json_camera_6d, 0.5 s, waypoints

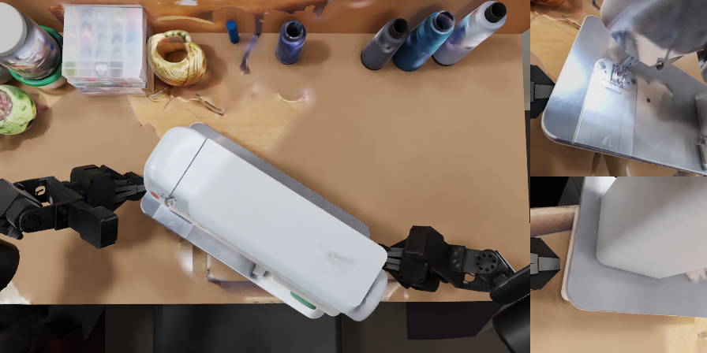R 189 145 807, -71 1 70, 30 -90 32, 0. L -212 13 785, 64 -15 75, -16 93 32, 0. Camera 854, 4 -6 -100
{"right": {"position": [0.189, 0.145, 0.807], "rotation": [-0.633, -0.442, -0.636, 0.301, -0.897, 0.323], "gripper": 0.000}, "left": {"position": [-0.212, 0.013, 0.785], "rotation": [0.749, 0.327, -0.576, -0.160, 0.933, 0.322], "gripper": 0.000}}

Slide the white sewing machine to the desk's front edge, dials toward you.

{"right": {"position": [0.168, 0.116, 0.778], "rotation": [-0.622, -0.350, -0.700, 0.201, -0.936, 0.289], "gripper": 0.000}, "left": {"position": [-0.204, 0.031, 0.774], "rotation": [0.746, 0.311, -0.588, -0.128, 0.935, 0.331], "gripper": 0.000}}
